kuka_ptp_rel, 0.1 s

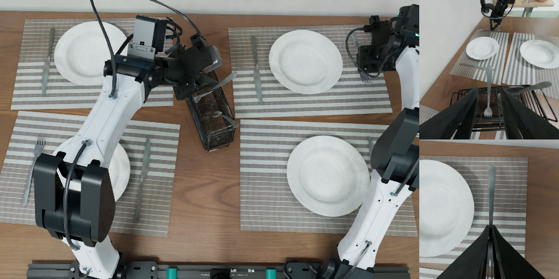R joints -15 139 123 -49 -9 -18, 555 -384 79, 44 3 -90, 7 -100 0, 5. L joints -14 108 88 -33 43 47, 435 35 201, 28 -77 -58, -95 -29 -8, 37. Camera 28 50 907, 34 -2 -94, 1 -100 2

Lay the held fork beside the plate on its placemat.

R: PTP_REL {A1 -0.06, A2 0.26, A3 -0.92, A4 1.30, A5 -0.45, A6 0.52}
R: GRIP(0.0)
L: PTP_REL {A1 -0.48, A2 0.66, A3 -0.18, A4 1.32, A5 0.22, A6 -0.63}
L: GRIP(38.2)
